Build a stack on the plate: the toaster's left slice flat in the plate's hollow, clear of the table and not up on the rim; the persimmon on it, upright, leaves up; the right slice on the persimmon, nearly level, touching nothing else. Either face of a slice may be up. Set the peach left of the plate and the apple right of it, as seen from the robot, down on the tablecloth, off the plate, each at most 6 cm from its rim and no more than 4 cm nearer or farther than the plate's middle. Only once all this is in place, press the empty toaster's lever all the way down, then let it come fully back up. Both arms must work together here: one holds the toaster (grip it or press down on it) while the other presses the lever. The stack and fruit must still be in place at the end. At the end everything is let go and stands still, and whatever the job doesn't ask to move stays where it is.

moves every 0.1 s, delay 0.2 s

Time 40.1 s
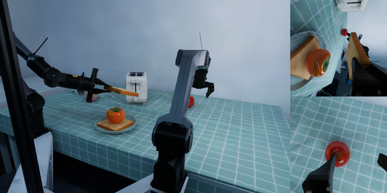C517 R568577501509587548598500483099 L459556452587529539521405525014

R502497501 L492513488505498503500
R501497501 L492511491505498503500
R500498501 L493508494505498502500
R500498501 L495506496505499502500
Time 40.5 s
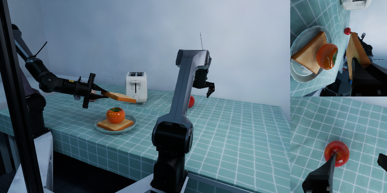C517 R568576501509587548598500482099 L457560447586532540524406523014

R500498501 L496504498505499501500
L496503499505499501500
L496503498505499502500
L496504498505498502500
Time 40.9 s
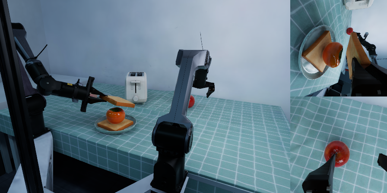C517 R568576501509587548598500482099 L456563445585534541527406521014

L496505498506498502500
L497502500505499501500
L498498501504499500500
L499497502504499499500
